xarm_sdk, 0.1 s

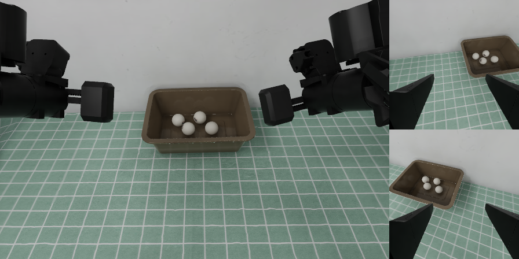R 399 -166 244, 70 23 -67, 31 -95 -1, 85. L 382 232 270, 73 -13 -67, -16 -99 1, 83. Camera 25 15 559, 69 2 -73, -1 -100 -3
right.set_servo_cartesian([399.0, -166.4, 244.1, -179.4, -47.9, 17.5])
right.set_gripper_position(836)
left.set_servo_cartesian([381.5, 232.2, 269.7, 179.2, -47.8, -8.9])
left.set_gripper_position(817)

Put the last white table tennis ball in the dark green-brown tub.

finish()
